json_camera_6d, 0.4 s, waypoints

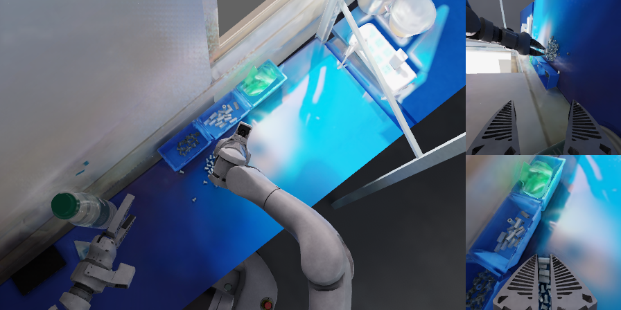R 11 -34 1408, 7 -19 98, 91 41 1, 24. L -282 148 1241, 35 -76 54, -16 52 84, 119. Camera 1393, 0 -22 -98
{"right": {"position": [0.011, -0.034, 1.408], "rotation": [0.408, -0.890, -0.203, 0.910, 0.414, 0.015], "gripper": 0.024}, "left": {"position": [-0.282, 0.148, 1.241], "rotation": [0.922, 0.381, -0.065, -0.158, 0.525, 0.837], "gripper": 0.119}}

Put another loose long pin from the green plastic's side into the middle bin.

{"right": {"position": [0.007, -0.062, 1.309], "rotation": [0.015, -0.977, -0.212, 0.997, -0.001, 0.072], "gripper": 0.017}, "left": {"position": [-0.282, 0.148, 1.241], "rotation": [0.922, 0.381, -0.065, -0.158, 0.525, 0.837], "gripper": 0.119}}
